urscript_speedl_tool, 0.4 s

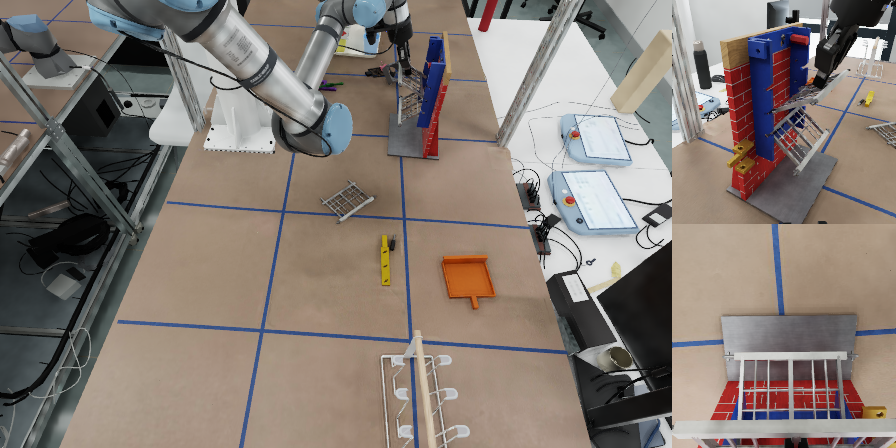R 246 697 1113, 34 94 -4, 12 0 99, 6. L 175 696 1398, 36 50 -79, -91 0 -42, 21. Camera 972, 1 82 58, 100 -1 0

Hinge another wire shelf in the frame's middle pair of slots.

speedl(in_tool([-0.007, 0.000, 0.007, 0.00, 0.00, 0.00]), a=5) # right
rq_move(255) # right
speedl(in_tool([0.000, 0.000, 0.000, 0.00, 0.00, 0.00]), a=5) # left
rq_move(195) # left
